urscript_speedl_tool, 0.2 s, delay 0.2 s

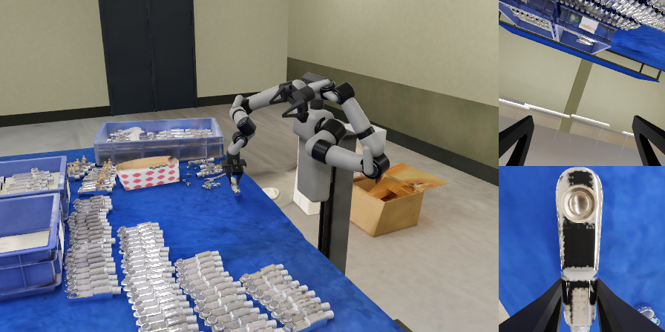R -65 718 1768, 1 100 1, -98 1 -19, 28. L 103 356 1576, -87 36 -33, 45 32 -83, 89. Camera 787, 0 34 94, 100 0 0

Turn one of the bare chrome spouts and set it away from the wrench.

speedl(in_tool([0.011, -0.003, 0.089, 0.02, 0.04, 0.23]), a=5) # right
rq_move(255) # right
speedl(in_tool([0.000, 0.000, 0.000, 0.00, 0.00, 0.00]), a=5) # left
rq_move(2) # left
